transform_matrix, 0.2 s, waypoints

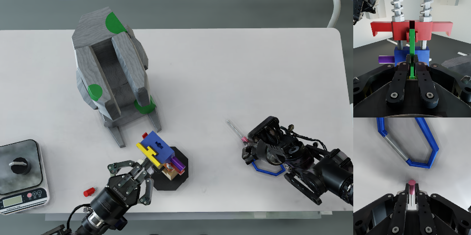R 400 -196 21, 33 28 -90, -65 76 0, 13. L 294 78 295, 73 -66 16, 67 74 -2, 8. Camera 141 18 1183, 28 1 -96, 2 -100 0
right matrix: -0.681 -0.654 0.330 0.400 -0.591 0.756 0.280 -0.196 -0.432 -0.005 -0.902 0.021; gripper: 0.013
left matrix: 0.107 0.671 0.734 0.294 -0.120 0.741 -0.660 0.078 -0.987 -0.018 0.160 0.295; gripper: 0.008

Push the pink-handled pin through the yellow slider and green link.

right matrix: -0.681 -0.654 0.329 0.400 -0.591 0.756 0.280 -0.196 -0.432 -0.004 -0.902 0.021; gripper: 0.000
left matrix: 0.106 0.672 0.733 0.293 -0.122 0.740 -0.661 0.077 -0.987 -0.020 0.161 0.295; gripper: 0.000
